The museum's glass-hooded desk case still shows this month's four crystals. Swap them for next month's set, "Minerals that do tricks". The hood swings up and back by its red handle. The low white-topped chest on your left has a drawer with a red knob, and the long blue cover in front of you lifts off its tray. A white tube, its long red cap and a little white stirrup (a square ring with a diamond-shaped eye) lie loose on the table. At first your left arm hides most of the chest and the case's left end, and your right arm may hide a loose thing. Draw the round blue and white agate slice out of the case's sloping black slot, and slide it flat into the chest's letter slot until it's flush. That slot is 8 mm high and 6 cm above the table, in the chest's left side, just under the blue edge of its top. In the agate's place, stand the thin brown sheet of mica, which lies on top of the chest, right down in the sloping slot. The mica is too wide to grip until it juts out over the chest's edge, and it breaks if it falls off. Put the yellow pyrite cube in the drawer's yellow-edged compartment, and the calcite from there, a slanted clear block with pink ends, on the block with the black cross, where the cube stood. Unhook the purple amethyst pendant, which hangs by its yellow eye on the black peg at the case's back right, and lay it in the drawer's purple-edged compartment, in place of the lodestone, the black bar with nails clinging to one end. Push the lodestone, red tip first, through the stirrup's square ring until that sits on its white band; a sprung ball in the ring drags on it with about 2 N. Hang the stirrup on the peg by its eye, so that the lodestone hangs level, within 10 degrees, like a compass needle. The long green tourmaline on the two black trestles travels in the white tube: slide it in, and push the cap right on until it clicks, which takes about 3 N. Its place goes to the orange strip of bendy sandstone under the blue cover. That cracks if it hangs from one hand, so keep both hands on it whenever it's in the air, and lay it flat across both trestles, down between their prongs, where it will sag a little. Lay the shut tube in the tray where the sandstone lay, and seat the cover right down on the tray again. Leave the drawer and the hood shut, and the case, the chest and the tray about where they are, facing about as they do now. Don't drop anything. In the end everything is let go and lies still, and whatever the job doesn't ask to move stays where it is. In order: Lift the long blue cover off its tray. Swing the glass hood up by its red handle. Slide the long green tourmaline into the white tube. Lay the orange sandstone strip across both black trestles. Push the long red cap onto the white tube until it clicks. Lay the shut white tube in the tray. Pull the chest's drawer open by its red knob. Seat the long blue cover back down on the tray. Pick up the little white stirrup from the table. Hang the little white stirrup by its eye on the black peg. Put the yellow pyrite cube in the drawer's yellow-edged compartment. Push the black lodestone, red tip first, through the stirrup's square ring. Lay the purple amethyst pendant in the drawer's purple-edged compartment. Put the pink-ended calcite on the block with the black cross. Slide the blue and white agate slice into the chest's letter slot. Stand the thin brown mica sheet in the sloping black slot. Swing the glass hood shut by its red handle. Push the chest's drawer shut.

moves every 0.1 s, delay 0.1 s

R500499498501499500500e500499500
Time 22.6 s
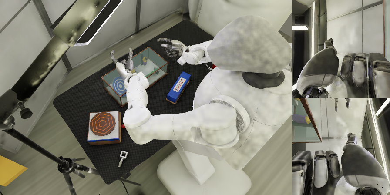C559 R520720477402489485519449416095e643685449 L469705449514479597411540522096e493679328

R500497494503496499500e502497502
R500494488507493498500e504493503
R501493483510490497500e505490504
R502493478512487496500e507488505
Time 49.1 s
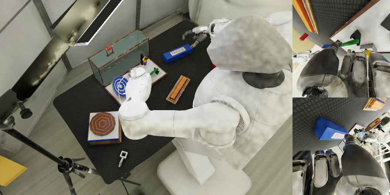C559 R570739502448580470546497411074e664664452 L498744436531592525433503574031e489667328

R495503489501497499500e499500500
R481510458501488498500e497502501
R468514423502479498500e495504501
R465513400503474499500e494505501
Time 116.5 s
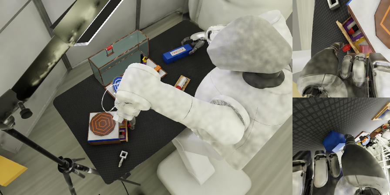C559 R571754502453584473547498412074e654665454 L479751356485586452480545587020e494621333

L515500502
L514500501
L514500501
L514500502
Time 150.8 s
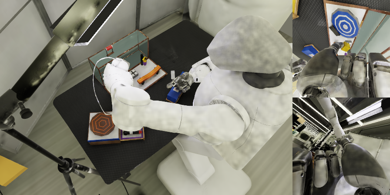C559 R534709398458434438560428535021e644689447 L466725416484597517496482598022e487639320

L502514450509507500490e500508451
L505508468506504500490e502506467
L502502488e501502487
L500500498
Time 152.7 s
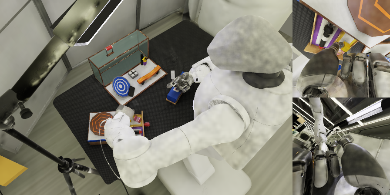C559 R534709398458434438560428535021e644689447 L474750365488598515507486599022e492646287

L500503500
L501504500
L500504500
L500504500e497496509
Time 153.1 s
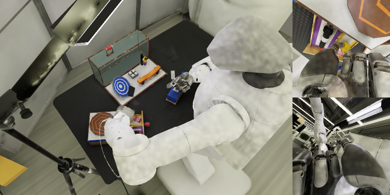C559 R534709398458434438560428535021e644689447 L474751365488598514508487599022e491646288

L500503500e497496509
L500501501
hold
hold
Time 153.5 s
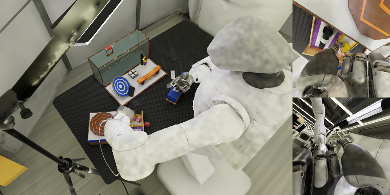C559 R534709398458434438560428535021e644689447 L474752365488598514508487599022e490645291

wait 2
L500501500500501500516
L500500500500501500516
L500500500500500500514
hold
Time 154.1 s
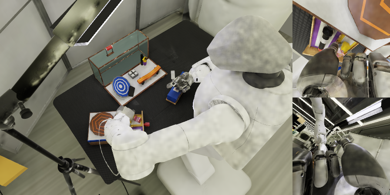C559 R534709398458434438560428535021e644689447 L474752365488598514509487599033e490645291

hold
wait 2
L500489500
L500478500
L499485500
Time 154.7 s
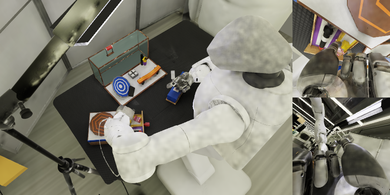C559 R534709398458434438560428535021e644689447 L474749365488598514509487599034e491644289

L499496500
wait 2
L501500501e500500501
L501499503501499499500e500500501
L502497506502498498500e499499501
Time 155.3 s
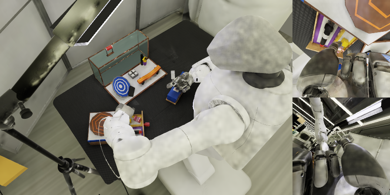C559 R534709398458434438560428535021e644689447 L474747366488598515508486599034e492644286

L503494509503496496500e499499502
L504492511504495495500e499498502
L504491513505494495500e499498503
L504489516505493494500e499497503
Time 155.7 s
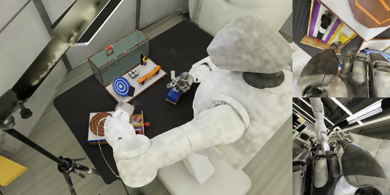C559 R534709398458434438560428535021e644689447 L476744370494598520500480598034e492643287

L504487517506491492500e499497504
L504486518506490491500e499497504
L503485520506490491500e498497505
L502484520507488491500e498496505
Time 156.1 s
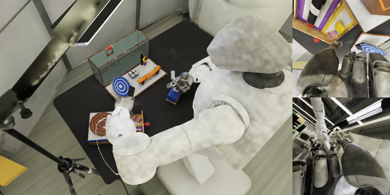C559 R534709398458434438560428535021e644689447 L477738378503596528482473594034e491642289

L502483520507487490500e499495505
L501483520506487488500e498495506
L499483519506486488500e498495506
L497483518506484488500e499495506
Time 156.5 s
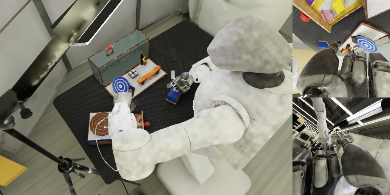C559 R534709398458434438560428535021e644689447 L478731387512591539458469585034e491640291

L496484517505484487500e499494506
L495485516505484486500e499494507
L493486514505482486500e499494506
L492488512503481486500e499493506
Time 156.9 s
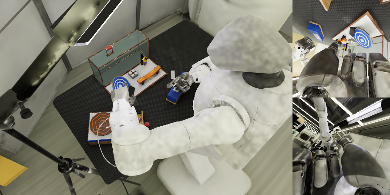C559 R534709398458434438560428535021e644689447 L476724394519584551431475568034e490637294

L492490510502482486500e499493507
L492492507502481485500e500493507
L491495504501481485500e500492506
L491497502500481485500e500492507
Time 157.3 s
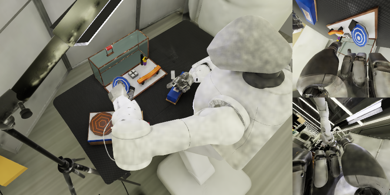C559 R534709398458434438560428535021e644689447 L472721397521578559411492544034e490634296

L492499500500480485500e500492506
L494501497499480485500e500492506
L495504495497481485500e501492506
L496506493497481485500e501492506
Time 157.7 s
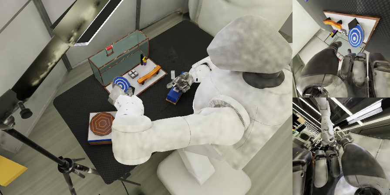C559 R534709398458434438560428535021e644689447 L470721396521575563402512518034e490631299

L499507490497481485500e501492506
L501508489496481485500e501492505
L502509487495482485500e501492505
L504509486495483485500e502492505
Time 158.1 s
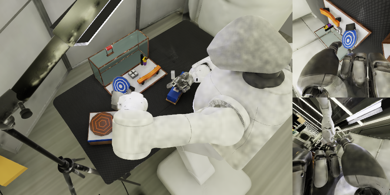C559 R534709398458434438560428535021e644689447 L470724392519573565407535488034e490628301

L507509486495483486500e502492505
L509509485494483486500e502492505
L510509484494484486500e502492505
L511508484494485488500e502493504
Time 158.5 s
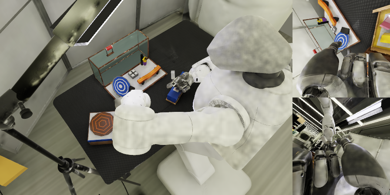C559 R534709398458434438560428535021e644689447 L473728386519575564423552462034e491625303

L512507485494486488500e502494504
L513507486495487489500e502494503
L513506486495488490500e502494503
L513505487495489490500e502494503
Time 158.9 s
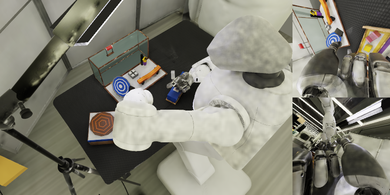C559 R534709398458434438560428535021e644689447 L479731380519576562443560443034e492622305

L513503489495490491500e502495502
L512503490496492492500e502496502
L510502491497493493500e502496502
L509501493497494494500e501497502
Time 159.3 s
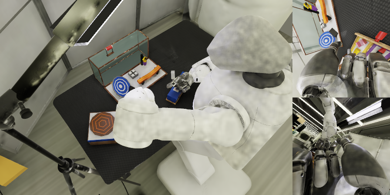C559 R534709398458434438560428535021e644689447 L484733374521578559462562432034e493620306

L508501495497495496500e501498501
L505501496498496497500e500499501
L503501497e501499501
Le500499500
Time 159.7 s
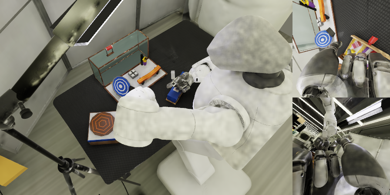C559 R534709398458434438560428535021e644689447 L487733373521578558469562428034e493619306

hold
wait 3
L499502497498499500500e500499503
L495509488493496500500e500496513
L490516477488492499500e501494527
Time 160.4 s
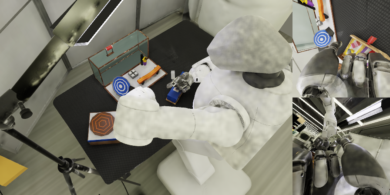C559 R534709398458434438560428535021e644689447 L486735370520581555471559424034e493618311

L486520469483489500500e503493539
L483520465479487502500e505495549
L481518464478485504500e508499556
L481514469479485506500e512503559
